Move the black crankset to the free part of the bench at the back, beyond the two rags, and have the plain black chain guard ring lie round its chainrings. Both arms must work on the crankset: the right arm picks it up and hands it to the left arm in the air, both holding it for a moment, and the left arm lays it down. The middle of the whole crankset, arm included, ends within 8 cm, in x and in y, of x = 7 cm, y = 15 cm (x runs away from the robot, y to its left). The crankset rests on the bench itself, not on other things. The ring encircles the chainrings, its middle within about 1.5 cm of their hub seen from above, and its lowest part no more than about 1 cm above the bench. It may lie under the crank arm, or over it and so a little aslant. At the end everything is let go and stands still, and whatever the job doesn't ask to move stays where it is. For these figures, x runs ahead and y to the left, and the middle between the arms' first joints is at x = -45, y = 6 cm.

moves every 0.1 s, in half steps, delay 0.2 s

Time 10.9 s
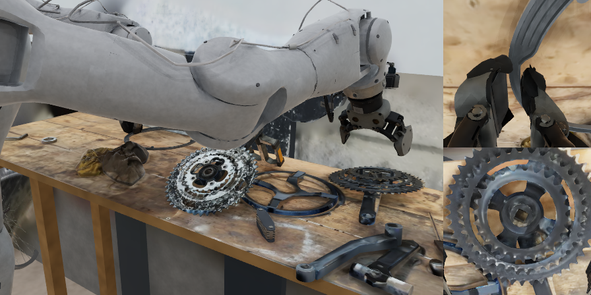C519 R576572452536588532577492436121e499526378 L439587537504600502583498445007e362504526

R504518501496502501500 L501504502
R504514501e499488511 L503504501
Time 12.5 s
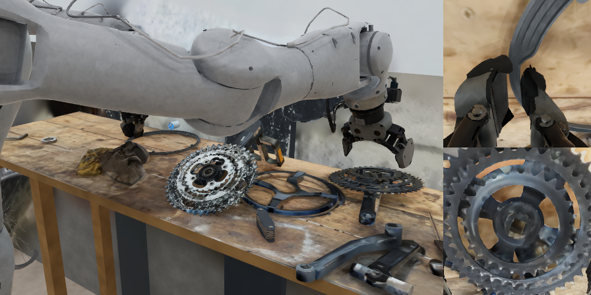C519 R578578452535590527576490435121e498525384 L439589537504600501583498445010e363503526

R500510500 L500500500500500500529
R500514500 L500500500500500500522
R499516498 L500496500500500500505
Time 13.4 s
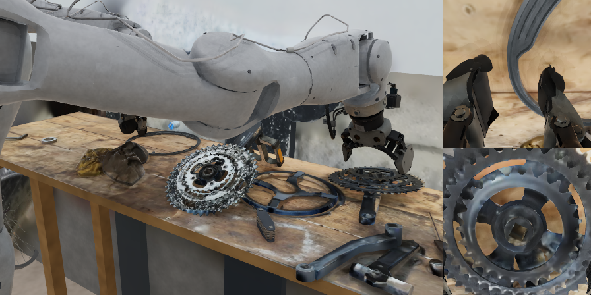C519 R578582452535590527576490435121e498526384 L439587537504600501582497443035e363501526

R499512498 L497492499501512502500
R499510498 L499492498500514500500
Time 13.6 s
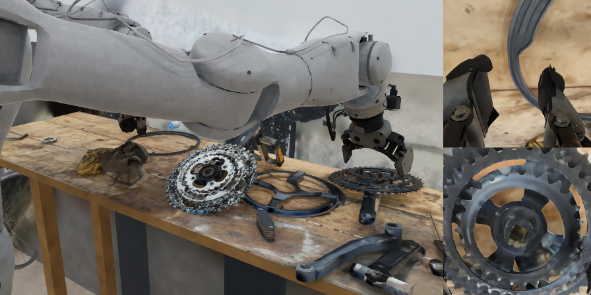C519 R578583452535590527576490435121e498526384 L439586538504600501578497438035e363499526

R499512498 L497490499500520500500
R499514498 L498488501501520502500
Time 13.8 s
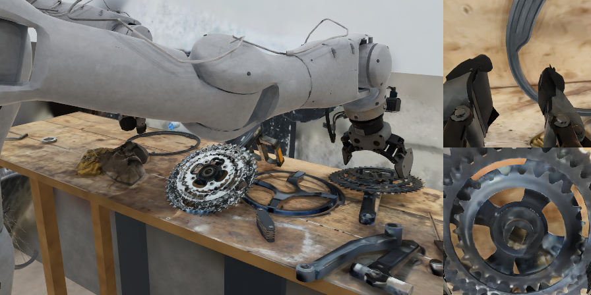C519 R578583452535590527576490435121e498526384 L440585537504600501575497434035e363498526

R497512497 L496492501501514502500
R497512497499500503500 L498492501500514500500
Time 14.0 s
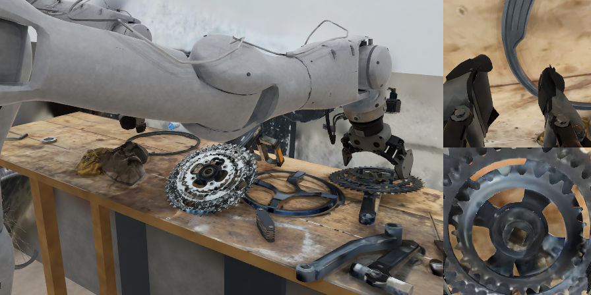C519 R578585452535590527576490435121e498527384 L440584537504600501569497428035e364497525

R499512496 L498490501500520500500
R499510498 L496488501501522502500
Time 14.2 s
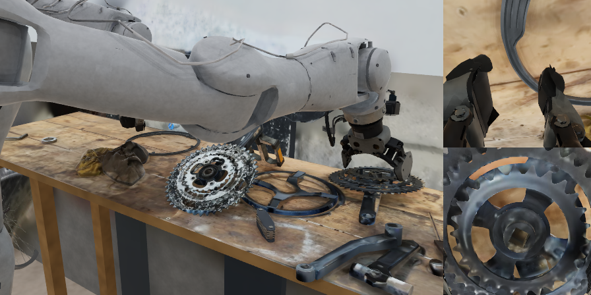C519 R578586451534590527576491436121e497527385 L440583537505600500564497423035e364497525

R500508500 L496492501501514502500
R499510498 L498492501500514500500
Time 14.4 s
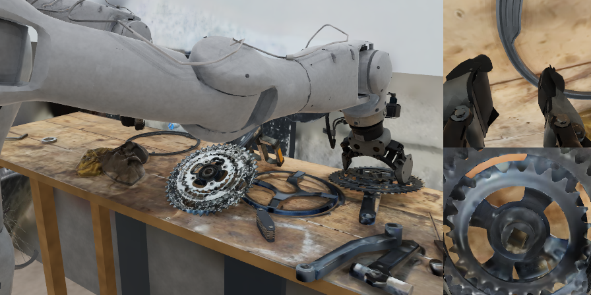C519 R578586451534590527576491435121e497527385 L439582537504600500559497420035e364496525

R499508498 L498490501500518500500e503480497
R499508498 L498488501500520500500e503478495
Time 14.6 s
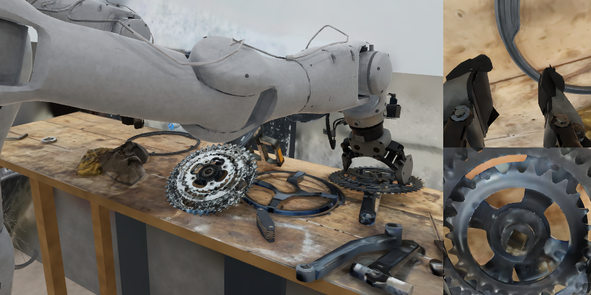C519 R578587451534590527576491435121e497527385 L440581537504600500555497417035e364495525

R497508499 L499490503503516501500
R497508499 L498492501501516502500
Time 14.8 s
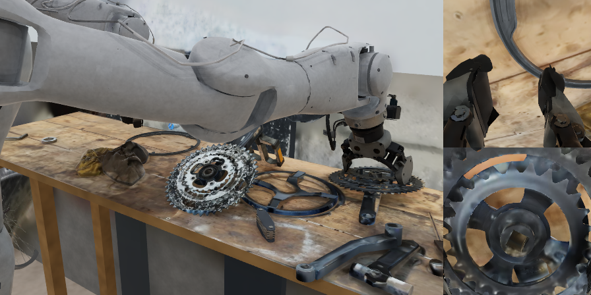C519 R578587451534590527576491435121e497527385 L439580536505600499549497413035e364493525

R499508498 L497490499501520502500
R499510498 L498488501500522500500
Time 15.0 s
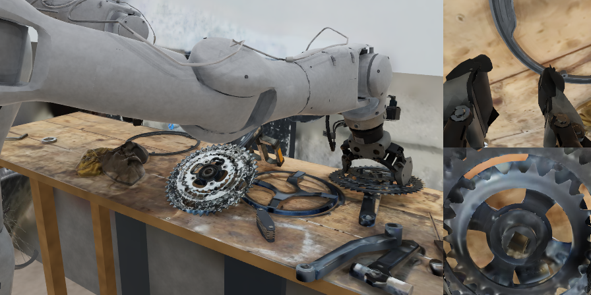C519 R578588451534590527576491436121e497527385 L439579536504600499542497409035e364492525

R499510496 L497492499500514500500
R500500500 L500500500500500500500
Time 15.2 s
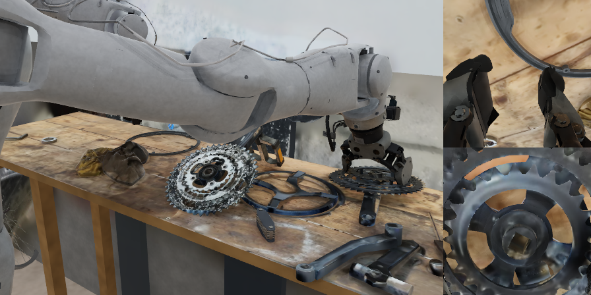C519 R578588452534590528576491436121e497527385 L439578536504600499536497407035e364492524

R500500500500500500500 L500500500500500500500
hold
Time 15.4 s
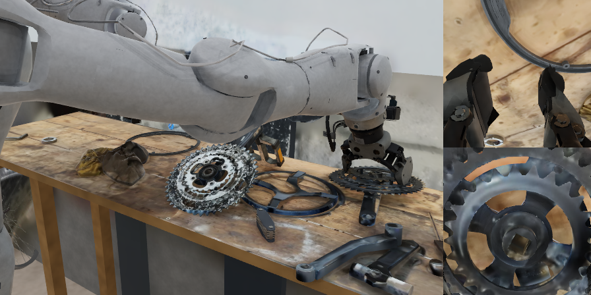C519 R578588452534590527576491436121e497527386 L439577536504600499535497406035e364491524

hold
R499500498
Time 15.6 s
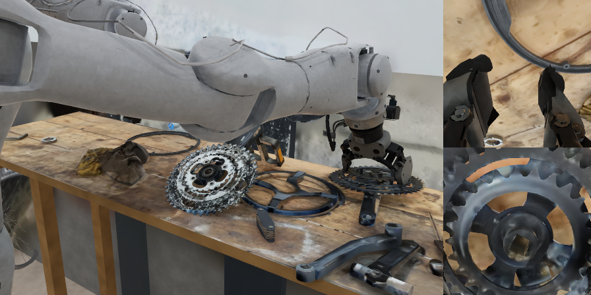C519 R578587452534590528576491436121e497527386 L440577536504600499535497406035e364491524

hold
hold
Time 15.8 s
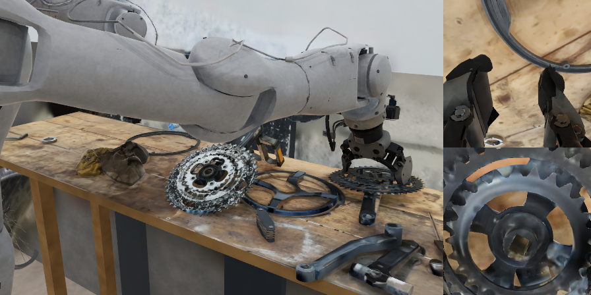C519 R578587452535590528576491436121e497527385 L440577536504600499535497406035e364491524

hold
hold
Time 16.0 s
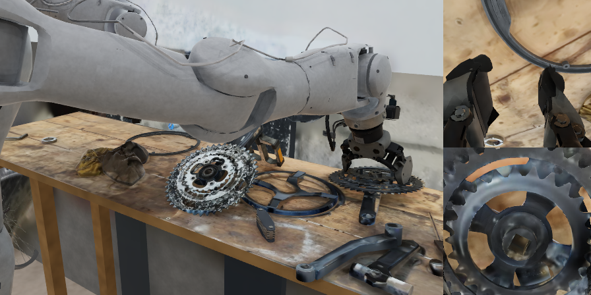C519 R578587452534590528576491436121e497527385 L440577536504600499535497406035e364491524

hold
R500498500500500500460
R500498500500500500460
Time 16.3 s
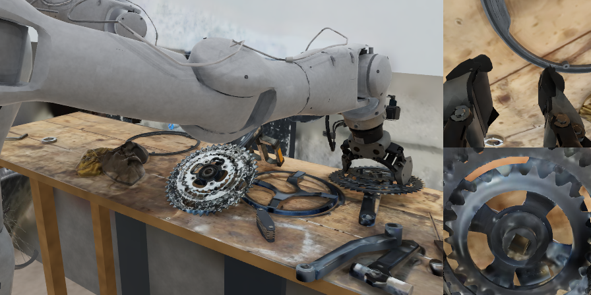C519 R578587452534590528576491436121e497527385 L440577536504600499535497406035e364491524

R501502497500500500460
R499504498500500500460
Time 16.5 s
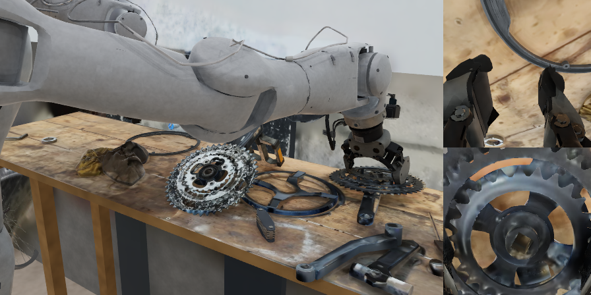C519 R578587452535590528576491435104e497527385 L440577536504600499535497406035e364491524

R499504498498500501460
R499504498498500501460
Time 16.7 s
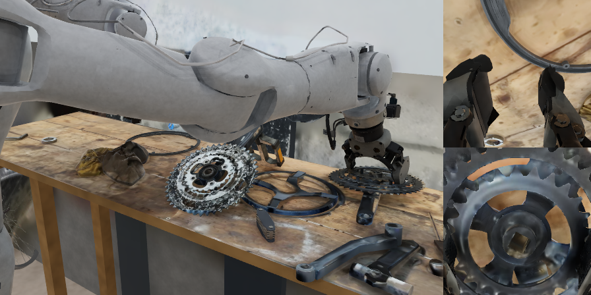C519 R578587452535589528576491435104e497527385 L440577536504600499535497406035e364491524

hold
hold
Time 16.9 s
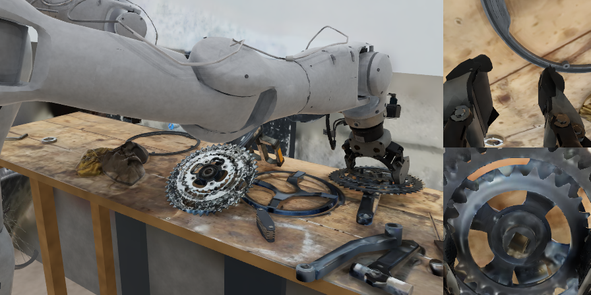C519 R578587452535590528576491435104e497527385 L439577536504600499535497406035e364491524

hold
hold
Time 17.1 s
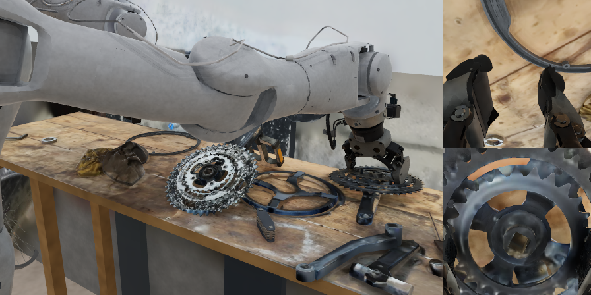C519 R578587452535590528576491435104e497527385 L439577536504600499535497406035e364491524

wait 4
R497486497 L502486499503504497518
R495470497 L501472497505508494518
R494442502506500500490 L508458498512518486511
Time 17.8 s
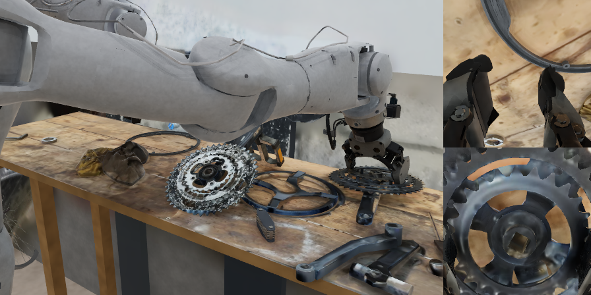C519 R578587451534590527576491435104e497527385 L439577536504600499534498406042e363491524

R490418509515498501490 L511456496519524479500
R489412512524498503490 L511458488519528479500
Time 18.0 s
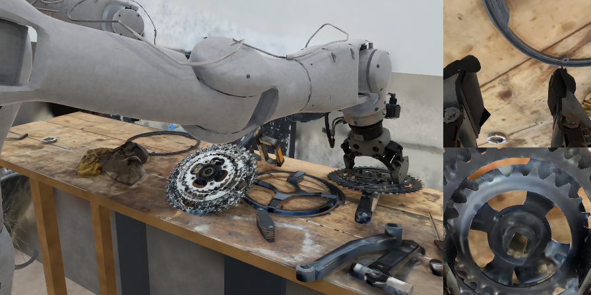C519 R576584450533591527576492435104e498527382 L440573536509600503528500404053e360489525

R489418512527500504490 L510460486519528479500
R486428509527500504490 L510462486519528479500
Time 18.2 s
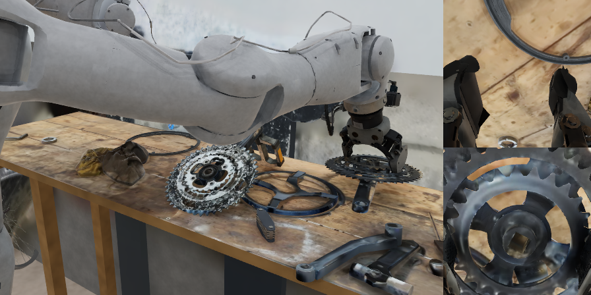C519 R575576451531589534576498435104e499526378 L441569535517598509519505402053e355487525

R483432512529500505490 L510462486519528479500
R480436510527502506490 L512464486519528479500
